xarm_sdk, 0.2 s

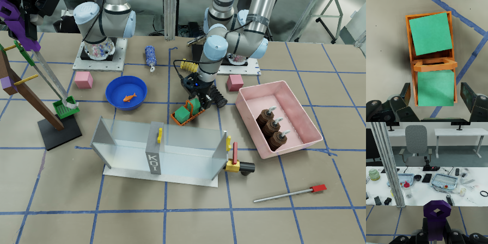R 570 -242 563, 84 4 -54, 5 -100 1, 23. L 352 122 52, 8 -11 -99, -83 -55 0, 74. Camera 874 6 796, -50 7 -87, 2 100 7
right.set_servo_cartesian([570.0, -242.4, 562.9, 179.4, -57.0, 3.2])
right.set_gripper_position(219)
left.set_servo_cartesian([352.4, 122.0, 52.1, -179.9, -7.8, -56.6])
left.set_gripper_position(719)

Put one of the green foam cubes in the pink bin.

right.set_servo_cartesian([569.9, -242.5, 563.0, 179.3, -57.0, 3.2])
right.set_gripper_position(2)
left.set_servo_cartesian([353.4, 120.7, 41.0, -180.0, -7.8, -56.5])
left.set_gripper_position(331)
